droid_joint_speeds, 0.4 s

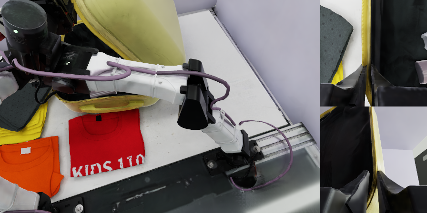R joints 64 127 132 19 81 -119, 359 47 455, 95 -30 7, -4 10 99, 11. L joints -12 98 71 -23 0 -1, 425 216 118, 64 -13 -76, -19 -98 1, 9. Camera -117 -8 719, 47 -15 -87, -31 -95 -1

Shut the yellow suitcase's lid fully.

[-0.01, 0.00, 0.01, -0.02, -0.01, 0.02, 1.00, 0.00, 0.00, 0.00, 0.00, 0.00, 0.00, 1.00]
